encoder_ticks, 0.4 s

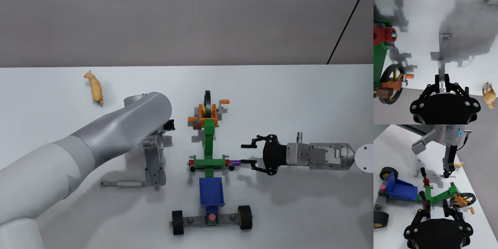R joints 42 42 -48 -77 26 -15 56, 486 -56 135, 16 93 -34, 91 -1 41, 26. L joints -101 23 129 -69 18 -26 -38, 578 154 65, 33 -7 -94, -11 99 -11, 11. Camera 110 81 1052, 44 0 -90, 1 -100 0
2521,2521,1497,1177,2340,1881,2682,26,896,2314,3511,1265,2253,1753,1612,11

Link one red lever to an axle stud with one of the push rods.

2505,2482,1505,1143,2364,1887,2638,27,882,2403,3492,1131,2404,1799,1685,0
